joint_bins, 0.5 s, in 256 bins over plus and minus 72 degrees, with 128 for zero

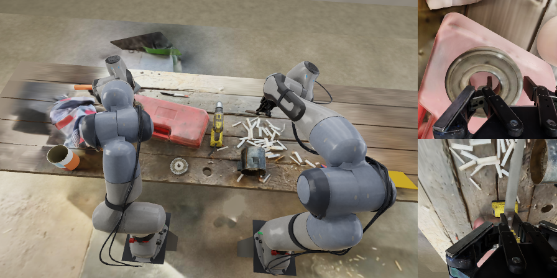R joints 10 -2 -6 -122 24 122 -93, 542 -186 290, 5 34 -94, -100 7 -2, 15. L joints 2 36 18 -94 -14 128 99, 652 506 107, -1 0 -100, 96 28 -1, 53. Camera -96 30 1200, 46 2 -89, 8 -100 2

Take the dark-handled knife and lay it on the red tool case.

134 136 134 139 127 130 142 0 127 120 129 131 130 118 127 162
